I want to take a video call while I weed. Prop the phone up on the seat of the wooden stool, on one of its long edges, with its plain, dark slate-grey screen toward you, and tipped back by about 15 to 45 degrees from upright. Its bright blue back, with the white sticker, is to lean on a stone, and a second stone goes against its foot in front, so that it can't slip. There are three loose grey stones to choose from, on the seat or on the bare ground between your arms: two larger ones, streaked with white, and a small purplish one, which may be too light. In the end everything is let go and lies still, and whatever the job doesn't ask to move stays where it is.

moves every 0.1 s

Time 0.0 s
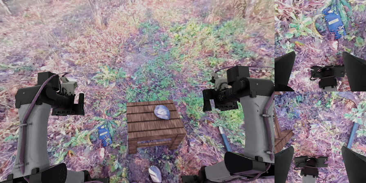C546 R596628341500589546600497504087 L419630336501589546600499500087

L504511501500498500500
L507522501500495500500
L514537501502492499500
L517543499504488499500
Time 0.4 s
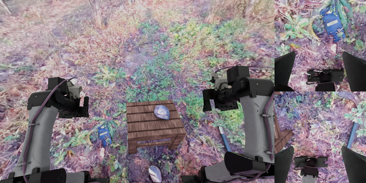C546 R596628341500589546600497504087 L422641338500589545600498503087

L519550495505485499500
L518555495505483498500
L516558494505482498500
L515558495505482498500
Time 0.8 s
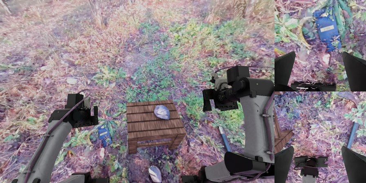C546 R596628341500589546600497504087 L430662338496587549599496515087

L514558494506482498500
L513557495507482498500
L512556494508482498500
L511554494508482498500
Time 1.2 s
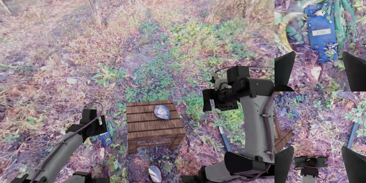C546 R596628341500589546600497504087 L435682337491584553596494526087

L507545493507484498500
L504535495506486498500
L501519498504489499500
L499508500502493500500
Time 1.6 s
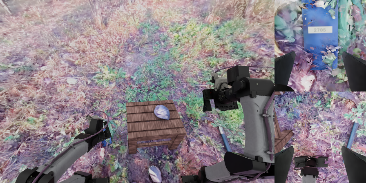C546 R596628341500589546600497504087 L438696334486582556592490538087

L498499503502495501500
L499497504503497501500
L499497504502498501500
L500497503
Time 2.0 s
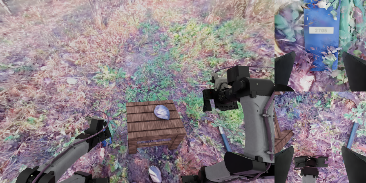C546 R596628341500589546600497504087 L438696334484581556591490540087

L500498503
L500498503
L500498502
L500498501
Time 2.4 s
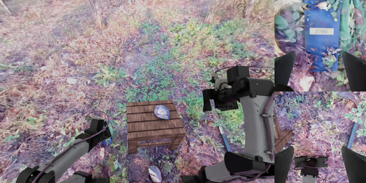C546 R596628341500589546600497504087 L437696334483581557591491541087

L501498501
L501498501
L501498501
L500498501
L500499501
L500498502
L500499501
L500499501
L501502503501501501500
L502506505
L502512505500501503500
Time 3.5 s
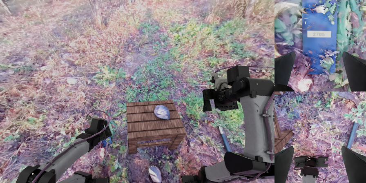C546 R596628341500589546600497504087 L438696337483579559591489540087

L501518503498501505500
L500519501497501506500
L499519499497501506500
L498514497498500505500
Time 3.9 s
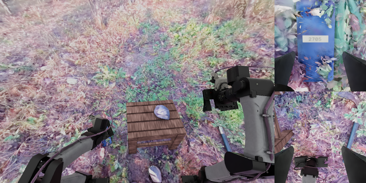C546 R596628341500589546600497504087 L439700339481579559592493539087

L497510495498500504500
L496507494498500503500
L496507494
L497507494
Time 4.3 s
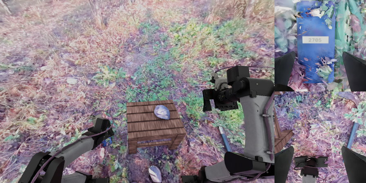C546 R596628341500589546600497504087 L439700339480578559592494540087

L497507493
L497507494
L498505495
L499503498
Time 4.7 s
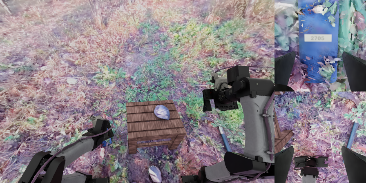C546 R596628341500589546600497504087 L438702338479579557592496540087

hold
hold
hold
hold
L498502501
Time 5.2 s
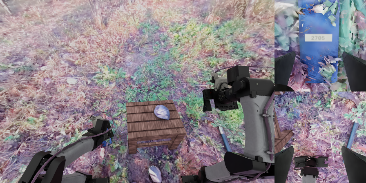C546 R596628341500589546600497504087 L438702338479579557592496539087

L496505502500499500500
L495508503
L495511503498498500500
L495510502498499500500
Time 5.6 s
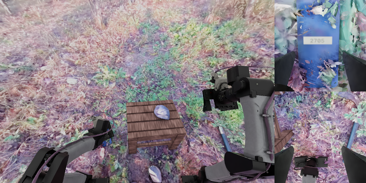C546 R596628341500589546600497504087 L438705339478579557592497539087

L497508502
L499504502
L499503501
L498501500
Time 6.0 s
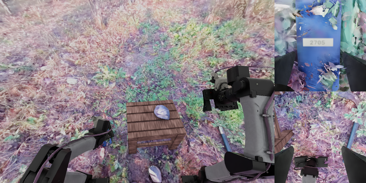C546 R596628341500589546600497504087 L438706339478579557592498539087

hold
hold
hold
hold
hold
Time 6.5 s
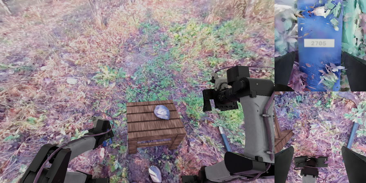C546 R596628341500589546600497504087 L437706339478579557592498540087

hold
hold
hold
L501500499499501499460
L501500500499501499460
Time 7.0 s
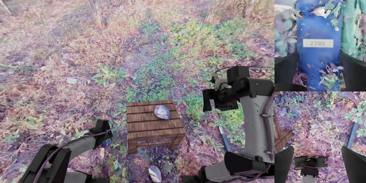C546 R596628341500589546600497504087 L437706339478580557592497540076

L501500500499500499460
L502500500500500500460
L501500500500500500460
R496499498502496501461 L502492500
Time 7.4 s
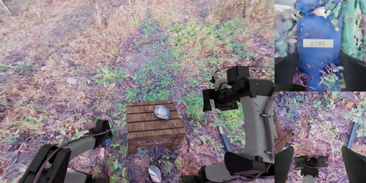C546 R596628341500589546600497504087 L437706339478580556592497540076

R491498495503492502461 L503483500500501499490
R483497491506486505477 L510466503502504496490
R477493488510481506500 L517451510505506492490
R472490485512477507500 L527433519511510487490
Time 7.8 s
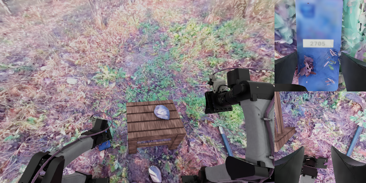C546 R593629339493588547599501514049 L438704333481585549593499538076

R470490484513475508500 L535420525515512483490
R469492485513474508500 L536415520516514481490
R468494486513473508500 L536415513516515480490
R467494486514473508500 L535415504515516480490
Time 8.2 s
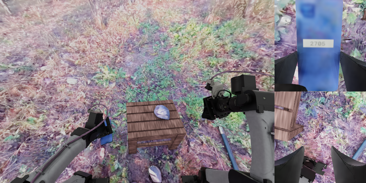C546 R585628333475582552593505537049 L447683336501582558594480526076

R467494486514473508500 L535414498515517480490
R466493485515473509500 L536415490514518479490
R466493486515473509500 L536416483513518479490
R465493485515473509500 L537420475511520479490
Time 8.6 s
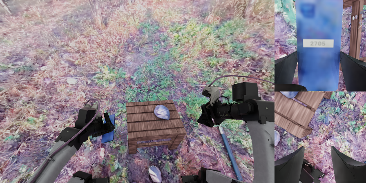C546 R575628327453572551579507561049 L457660330528574561591459508076

R465494485516473509500 L538423470510521479490
R464494485516473509500 L539430464508523480490
R464493484516473509500 L541435459506524480490
R464493484516473509500 L541442457503525481490
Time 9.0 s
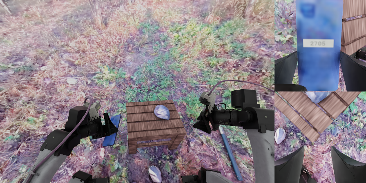C546 R568628322438563547564505577049 L466646321548568556584446493076

R464493484516473510500 L539447456501525481490
R464493483516473510500 L537454456498524483490
R465493483516473510500 L535458456496524484490
R466493482516473510500 L534463458493524485490
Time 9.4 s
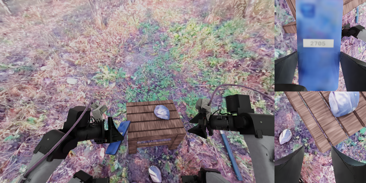C546 R558628317421551535540498592049 L478636306570562535571433476076

R467492482516473511500 L533467461491524487490
R467492482516474511500 L533472464490524488490
R468492481516474511500 L532474466489524489490
R469492480515474511500 L532477470489523490490
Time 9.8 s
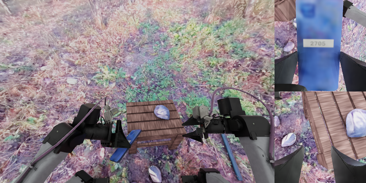C546 R550628312410540519516489598049 L488634297579560509560425472076

R470492480515474512500 L533480473488523491490
R470493481515475512500 L534484479487523491490
R471494481514475512500 L535487484487522491490
R472493481514476512500 L531488489490519491490
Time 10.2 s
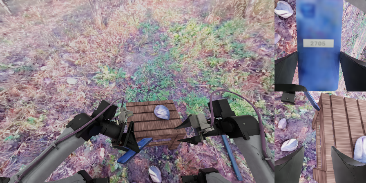C546 R543628307405532502495478598049 L497636293580558485554420475076

R472493482514476513500 L528487491493517491490
R473494484513476513500 L519482493498513490490
R473495484512477513500 L512479494501509490490
R477494487511481512500 L508478494503506490490
